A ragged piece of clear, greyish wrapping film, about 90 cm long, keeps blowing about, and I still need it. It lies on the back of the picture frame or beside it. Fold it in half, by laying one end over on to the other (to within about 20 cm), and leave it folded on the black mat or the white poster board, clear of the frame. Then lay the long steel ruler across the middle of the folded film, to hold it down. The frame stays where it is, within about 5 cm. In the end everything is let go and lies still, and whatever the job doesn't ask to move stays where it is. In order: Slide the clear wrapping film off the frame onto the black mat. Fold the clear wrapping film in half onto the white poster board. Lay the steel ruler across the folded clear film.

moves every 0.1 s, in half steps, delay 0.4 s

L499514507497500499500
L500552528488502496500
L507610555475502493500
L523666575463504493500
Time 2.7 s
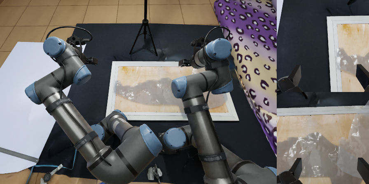C562 R569660372503588547600500495088 L422662380504588547600498496087

L546708578457504496500
L572732568453506502500
L591738545455506507500
L596718520460508514500
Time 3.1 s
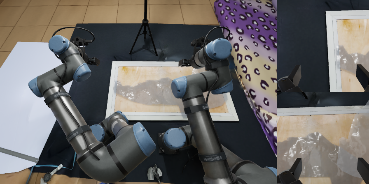C562 R569660372503588547600500495088 L422671385506591541600496496087

L584678501471506514500
L555614493480504510500
L526552494491502504500
L506512498
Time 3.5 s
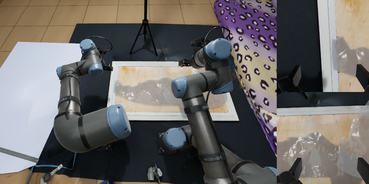C562 R569660372503588547600500495088 L435716398505599511600495494087

hold
hold
hold
L501512502500500500486
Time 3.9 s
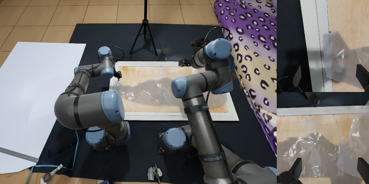C562 R569660372503588547600500495088 L445735397500600499600500491087

L501524502500500500486
L501534502500500500487
L502534499
L502534499
L502536499
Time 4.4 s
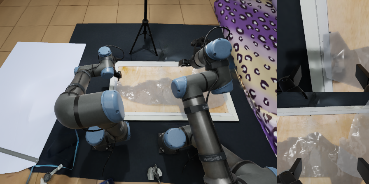C562 R569660372503588547600500495088 L445736398500600500600500491080

L502524499
L502524499500498500486
L502526499500498500486
L502536499500498500487
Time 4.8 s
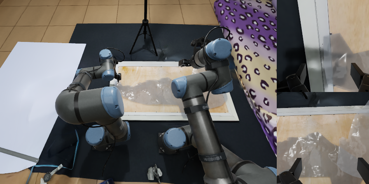C562 R569660372503588547600500495088 L445742398500600500600500491073

L503534501
L503534501
L504534499
L503524497
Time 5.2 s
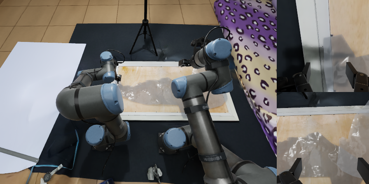C562 R569660372503588547600500495088 L445747398500600500600500492059

L502516499
L500512500
L502516499
L501516497
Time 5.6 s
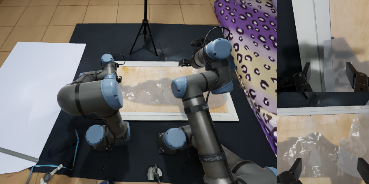C562 R569660372503588547600500495088 L445753398500600500600500492059

L501512497500500500460
L501506497500500500460
L501502497500500500460
L500502500500500500460
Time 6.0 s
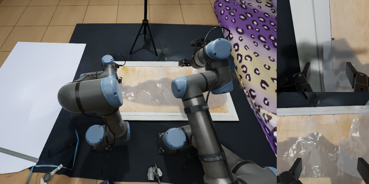C562 R569660372503588547600500495088 L445755398500600500600500492059

L500502500500500500472
L500500500500500500483
L500500500500500500492
L499500498500500500492
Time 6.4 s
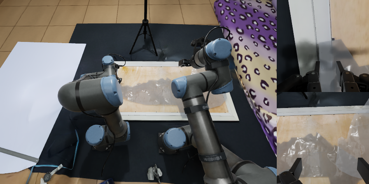C562 R569660372503588547600500495088 L445756398500600500600500492022

L500500500500500500492
hold
hold
hold
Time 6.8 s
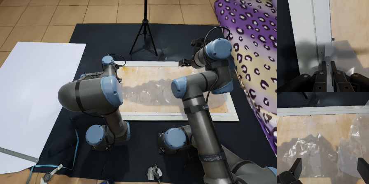C562 R569660372503588547600500495088 L445756398500600500600500492008

hold
L496488500
L492478497
L488468496
L488468496
L488474496
L488474496
L488474496
L486468497
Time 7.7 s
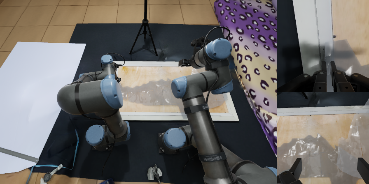C562 R569660372503588547600500495088 L444752398500600500600500492008

L488470496
L488474498
L493486499
L496494500
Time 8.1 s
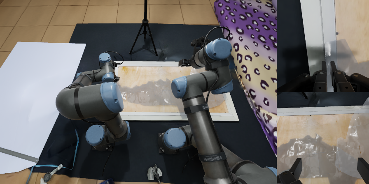C562 R569660372503588547600500495088 L442747397500600500600500492008

hold
hold
L484500498
L444498488500496500492
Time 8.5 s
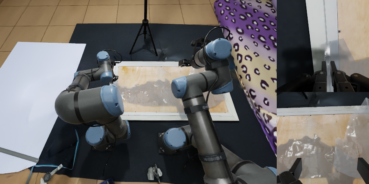C562 R569660372503588547600500495088 L440744396500600500600500492008

L389500469500492500492
L345500446500488500492
L325504424500486500492
L322504405500486500492
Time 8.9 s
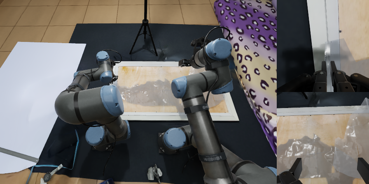C562 R569660372503588547600500495088 L440743396500600500600500492008

L336506393500486500492
L365506395500488500492
L403506409500490500492
L441506440500494500492
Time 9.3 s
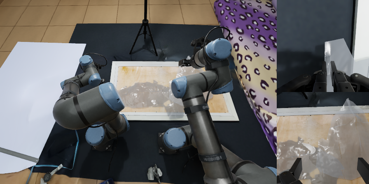C562 R569660372503588547600500495088 L411744386500600500600500500008

L475504471
L495502493
hold
hold
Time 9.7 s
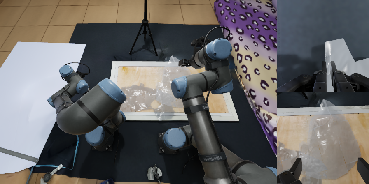C562 R569660372503588547600500495088 L387744368500600500600500507008

hold
L493498503
L471492514
L437482530
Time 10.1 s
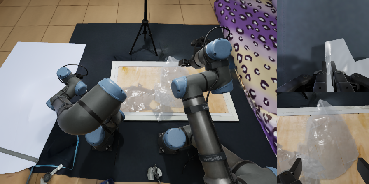C562 R569660372503588547600500495088 L385745366500600500600500508008

L399476545
L369472555
L341474560500502500492
L317478558
L298488555499504498492
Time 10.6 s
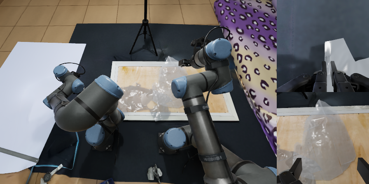C562 R569660372503588547600500495088 L378742370500600500600500508008

L284498548
L278510537
L276520523500502500492
L282534510
